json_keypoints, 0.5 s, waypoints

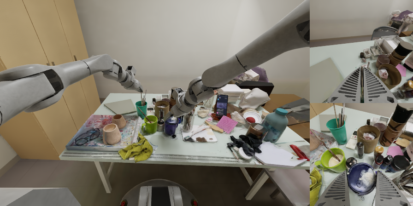R 387 -78 123, 53 23 -82, 40 -92 0, 83. L 588 122 215, 69 -31 -65, -33 -94 10, 4. Base. Camera -237 25 593, 86 0 -50, 0 -100 -1
{"right": {"points": [322.9, -105.3, 221.0, 366.1, -30.7, 122.8, 407.0, -125.6, 123.1]}, "left": {"points": [505.0, 159.2, 293.3, 583.6, 110.3, 216.1, 591.7, 132.9, 213.7]}, "base": [0.0, 0.0, 0.000]}

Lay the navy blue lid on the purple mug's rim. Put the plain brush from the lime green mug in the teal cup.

{"right": {"points": [326.7, -107.1, 216.5, 377.7, -50.8, 118.5, 403.0, -108.1, 118.7]}, "left": {"points": [504.5, 159.2, 281.8, 583.9, 112.4, 204.3, 590.6, 131.1, 202.4]}, "base": [-0.4, 0.2, 0.001]}
